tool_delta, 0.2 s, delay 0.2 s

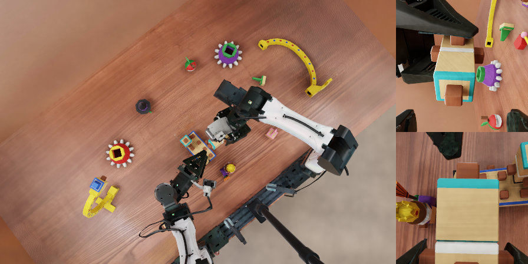R 79 1085 86, -36 82 -45, -59 17 79, 53. L 16 1080 24, 61 12 78, 5 98 -19, 55. Camera 1273, 0 100 9, 100 0 0

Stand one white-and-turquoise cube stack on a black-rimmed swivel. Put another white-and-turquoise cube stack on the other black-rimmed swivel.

R499499502501500500459 L498493508501499502499
